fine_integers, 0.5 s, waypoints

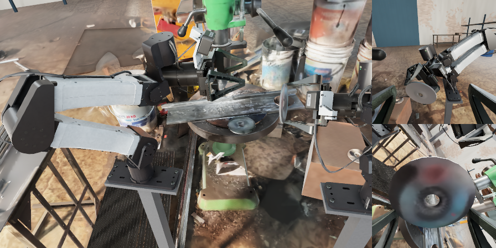R 166 -98 678, 26 95 -17, 54 0 84, 95. L 118 29 793, 0 -100 5, -100 1 2, 98. Camera -413 4 1065, 75 24 -61, 22 -97 -11
16624,-9798,67781,-9055,-20951,-18957,9520,11826,2855,79310,11769,-11585,12153,9820

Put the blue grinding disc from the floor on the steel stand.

13895,-5753,77966,-2269,-21102,-22310,7622,11829,2860,79315,11771,-11582,12148,9820
